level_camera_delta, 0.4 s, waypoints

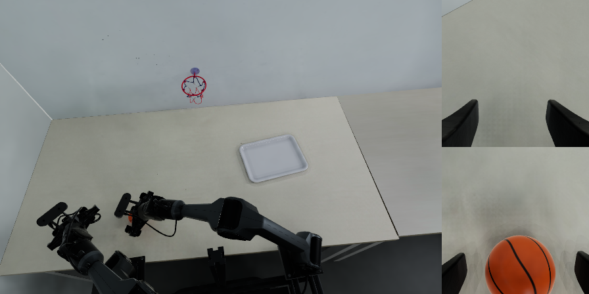R -334 941 297, -55 82 14, 25 0 97, 98. L -496 828 247, -52 71 48, 67 0 74, 61. Camera 976, -1 84 54, 100 2 0

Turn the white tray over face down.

R624439545483545529502 L500500500500500500499
